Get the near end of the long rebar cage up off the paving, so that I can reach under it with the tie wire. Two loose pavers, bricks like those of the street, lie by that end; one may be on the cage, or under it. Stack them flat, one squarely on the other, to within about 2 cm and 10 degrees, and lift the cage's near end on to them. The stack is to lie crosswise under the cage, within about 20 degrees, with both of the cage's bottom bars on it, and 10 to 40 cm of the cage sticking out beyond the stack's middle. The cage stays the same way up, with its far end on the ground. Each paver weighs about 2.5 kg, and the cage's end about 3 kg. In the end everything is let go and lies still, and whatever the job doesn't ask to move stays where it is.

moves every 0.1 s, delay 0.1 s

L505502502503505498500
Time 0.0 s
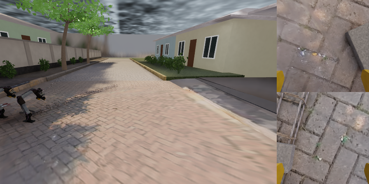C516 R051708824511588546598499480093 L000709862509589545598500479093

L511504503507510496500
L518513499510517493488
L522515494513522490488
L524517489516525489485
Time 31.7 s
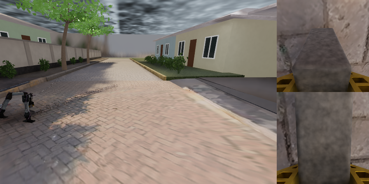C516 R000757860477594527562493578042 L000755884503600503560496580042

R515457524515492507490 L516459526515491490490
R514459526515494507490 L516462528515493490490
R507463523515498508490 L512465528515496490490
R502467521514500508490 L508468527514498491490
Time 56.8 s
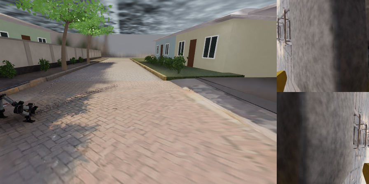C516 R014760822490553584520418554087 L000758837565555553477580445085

R498442518514501505492 L512431515505496481493
R499443519513501505495 L511433517504495483500
R500442520511501505493 L511435520502495485493
R500443521509501505493 L509440521501495487493
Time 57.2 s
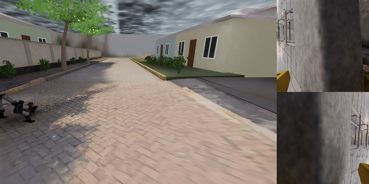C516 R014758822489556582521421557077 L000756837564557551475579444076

R501447521507501505490 L509446522498495489490
R502450522505501505492 L508452522497494491493
R503455522503501505490 L507457522494494493491
R504460521500501505494 L505463520492495495494
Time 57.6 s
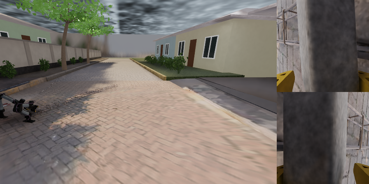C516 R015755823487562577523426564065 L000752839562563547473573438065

R504467520496501505493 L504470518490496498492
R504475516492500506495 L503480516487496501495
R504481514491500505494 L503485514487496502494
R503484512491500505500 L502489513488496501500
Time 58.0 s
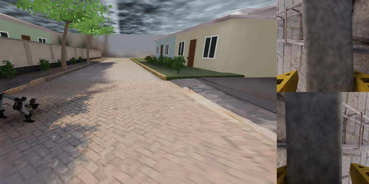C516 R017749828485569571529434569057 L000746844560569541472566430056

R503487510492499503500 L501491511490497501500
R502489508492499503500 L501493510491497501500
R502491507492499503500 L502494509491498502500
R501491507493499503500 L502494508492498501500
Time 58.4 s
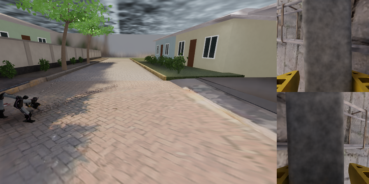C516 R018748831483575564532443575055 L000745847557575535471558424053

R500492505492499503500 L501495506492498502500
R499494503491498503500 L500497504491498503500
R498495501491498503500 L499499501491499503500
R497496499492497503500 L498499498491499502500
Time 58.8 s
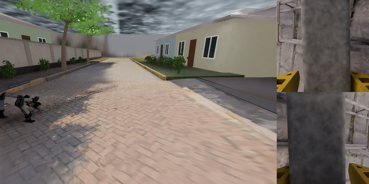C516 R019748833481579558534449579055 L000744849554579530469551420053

R496496496494497503500 L497500496493499502500
R496496495495497502500 L497501495494499502500
R496496495496498502500 L497501496495499501500
R496497495496498502500 L496502496496499501500
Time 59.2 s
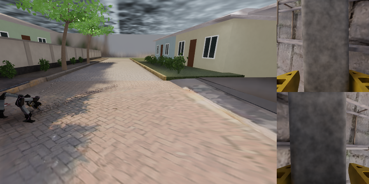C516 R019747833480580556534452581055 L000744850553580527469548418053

R496497495496498502500 L496502496496499501500
R497498496497498501500 L496502496496499501500
R498500496 L496502496497499501500
R499502496 L496503497
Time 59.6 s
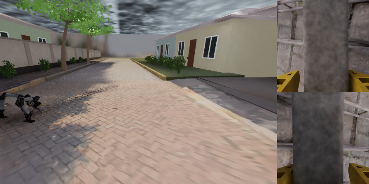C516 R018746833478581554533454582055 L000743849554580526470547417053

R500502498 L497502498
L498502498
L498501499
hold
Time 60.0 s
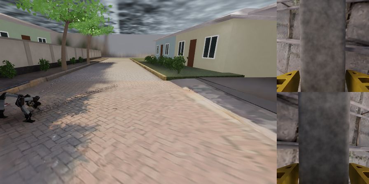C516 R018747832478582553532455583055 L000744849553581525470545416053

hold
R499501498497500501500 L498504498497501502500
R499502495494500502500 L497507496494502504500
R499503498494500502500 L500506499495501504500
R500503501495500502500 L505504504496501503500
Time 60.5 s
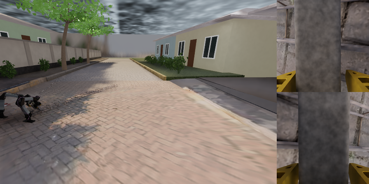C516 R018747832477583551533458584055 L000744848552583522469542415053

R500503501497500501500 L505505504497500502500
L503505503
L500505501
L501504500
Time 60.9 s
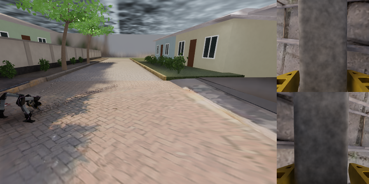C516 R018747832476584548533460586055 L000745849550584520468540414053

L502503501
R499500499499500501460 L502503501500501500460
R499500499500500501460 L502503501500500500460
R500499500500500500460 L501502501500501500460
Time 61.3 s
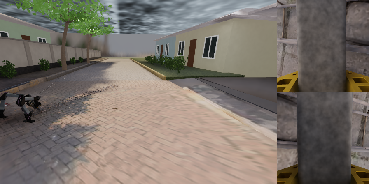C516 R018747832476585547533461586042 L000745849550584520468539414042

R500500500500500500460 L501502501500501500460
R500500500500500500460 L502502501500501500460
L502502501
R500500500 L501502501
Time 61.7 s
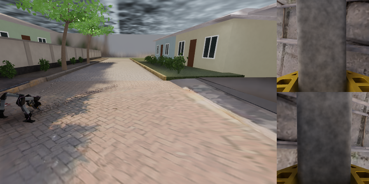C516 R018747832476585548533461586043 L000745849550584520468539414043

R501496503499500501490 L501497502498500500490
R502491505498500502490 L501492504496500500490
R504487510497500503490 L502484509494500500490
R505483513497501503490 L503478512494500499490
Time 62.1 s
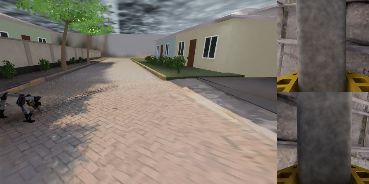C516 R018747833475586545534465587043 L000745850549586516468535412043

R507478516499501503490 L503470515495499497490
R508473518501501503490 L502462518498498495490
R509468519503501502490 L501453519499498494490
R510463519505501502490 L499445520501497493490
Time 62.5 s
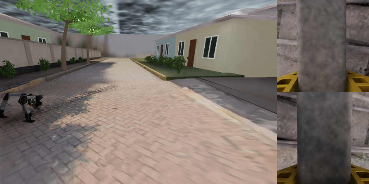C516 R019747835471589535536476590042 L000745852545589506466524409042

R510459516506502502490 L497441518502497493490
R508456514506501501490 L493437516503496493490
R506453513507502501490 L491433514504496493490
R506452512508502501490 L490432513505497493490
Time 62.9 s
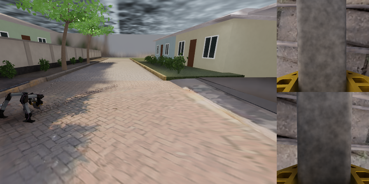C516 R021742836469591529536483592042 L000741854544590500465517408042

R503458514509503502490 L489438515506498492490
R501463516509504502490 L488444516506499491490
R494469519509505502490 L482451519507499491490
R489472522510507501490 L478454522509501491490
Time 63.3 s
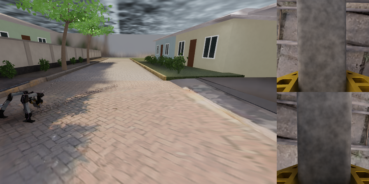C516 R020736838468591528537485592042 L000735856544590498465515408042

R481471524511508501490 L470457524510502491490
R477470527512509501490 L466457526511503491490
R471468530513509501490 L459458529512503492490
R466465533515509502490 L453456531514503493490
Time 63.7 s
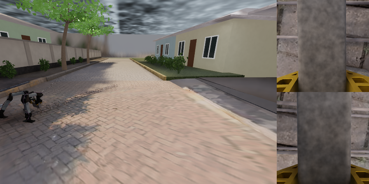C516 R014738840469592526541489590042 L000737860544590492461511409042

R462461535516509503490 L447454532515502494490
R459458534517508504490 L444453531515502495490
R459456534517508505490 L443453530516502495490
R459455533517508505490 L443454530516502495490
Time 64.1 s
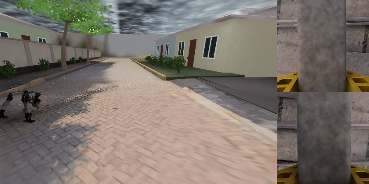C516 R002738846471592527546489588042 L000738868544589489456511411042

R459453533518508505490 L443455531517502495490
R459451533519508505490 L444455532518502495490
R459453534520508506490 L445459533520502495490
R458455534520508507490 L445463534520502495490
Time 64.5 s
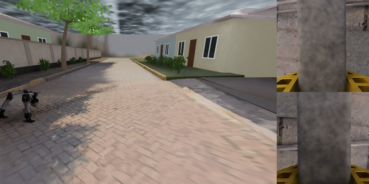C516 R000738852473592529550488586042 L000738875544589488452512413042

R470454528520507507490 L457463527520501495490
R471457528519507507490 L458466528520501496490
R469458528519506507490 L458470530521501495490
R473455528520506506490 L462468529521500495490
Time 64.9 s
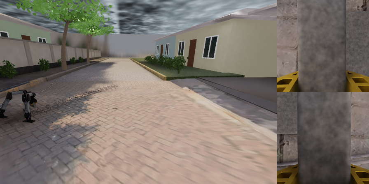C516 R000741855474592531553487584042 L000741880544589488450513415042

R472457529520505507490 L461469532522500496490
R472456529521505507490 L462469533522499496490
R475455528521504506490 L466469533522498495490
R476456526520503506490 L468470532522497495490
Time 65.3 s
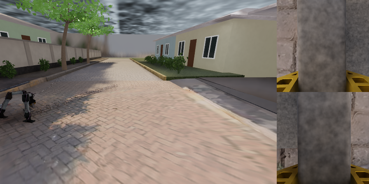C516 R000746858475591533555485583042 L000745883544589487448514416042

R483456523519502506490 L474470528521496496490
R489456520519502506490 L480469525520496496490
R493457518517501506490 L484469522519496497490
R493461516516501505490 L485471520518496498490
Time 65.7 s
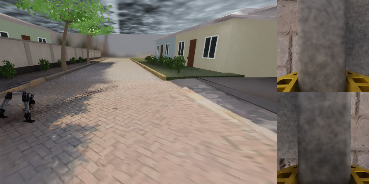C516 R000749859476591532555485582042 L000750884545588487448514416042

R492467513514500505490 L485474516516496499490
R491471511513500505490 L484476514514497500490
R492475511511500505490 L485477512513497501490
R492479509510500504490 L485480509511497502490
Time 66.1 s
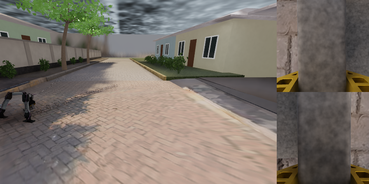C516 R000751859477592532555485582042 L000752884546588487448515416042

R491483507508500504490 L485483507509498503490
R491486506507499504490 L485484504508498504490
R491488504506499504490 L485485503507498504490
R491490503505499503490 L486486503506498504490
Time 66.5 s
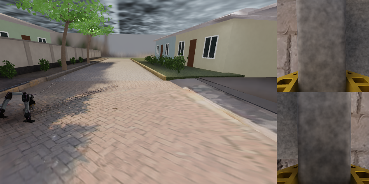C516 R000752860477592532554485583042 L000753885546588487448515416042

R491492502504499503490 L487487502506498504490
R491493501504499503490 L487488500505498504490
R491496500503499503490 L487490499504499505490
R491497498502499502490 L487491498503499505490
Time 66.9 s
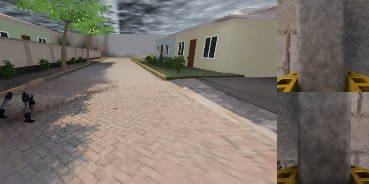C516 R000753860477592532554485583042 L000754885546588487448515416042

R492496498502499502490 L488489498503499505490
R492495498502499502490 L488489497503499505490
R492494497502499502490 L488487497503499505490
R492492497503499502490 L488486496504499505490
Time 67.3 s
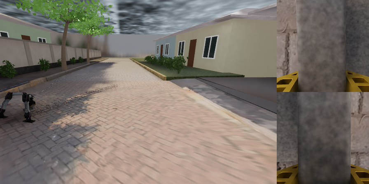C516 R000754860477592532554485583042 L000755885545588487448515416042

R492492497503499502490 L488486496504499505490
R492492497503499502490 L488486496504499505490
R492492497502499502490 L488485496503499504490
R492491497502499502490 L489484496503499504490
